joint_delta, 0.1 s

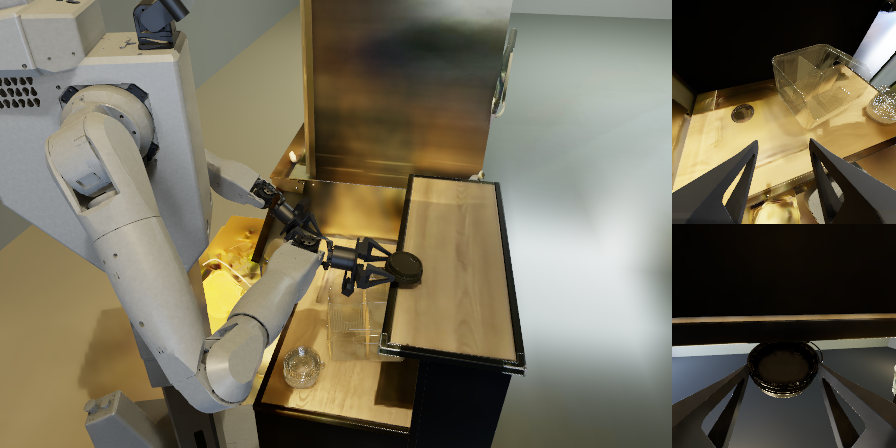R joints -26 -36 69 107 134 -5 77, 558 -82 339, 96 -23 -16, 23 97 2, 80. L joints -29 45 -10 -107 25 6 16, 400 267 184, 69 -52 -51, -60 -80 0, 60. Camera 306 -1034 1135, 10 82 -56, 99 -12 0

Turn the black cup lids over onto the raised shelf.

R484504507485499498501497 L500500500500500500500499
